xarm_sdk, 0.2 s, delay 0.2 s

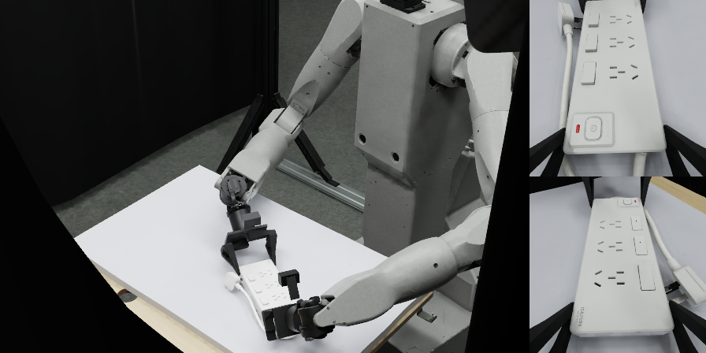R 575 26 21, 29 81 -50, 94 -34 -2, 90. L 637 212 23, -26 -72 -65, -94 34 0, 90. Base. Camera 1570 1265 1343, -53 -64 -55, -77 64 0
right.set_servo_cartesian([575.0, 26.5, 21.2, -178.3, -59.7, 68.5])
right.set_gripper_position(849)
left.set_servo_cartesian([637.4, 211.6, 23.2, -180.0, -49.7, -110.1])
left.set_gripper_position(847)
base.move(0.0, 0.0, 0.0)

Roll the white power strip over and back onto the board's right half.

right.set_servo_cartesian([575.7, 29.8, 21.8, -178.3, -59.8, 68.5])
right.set_gripper_position(841)
left.set_servo_cartesian([635.8, 206.9, 23.9, -180.0, -50.1, -110.1])
left.set_gripper_position(839)
base.move(-0.1, 0.0, 0.0)
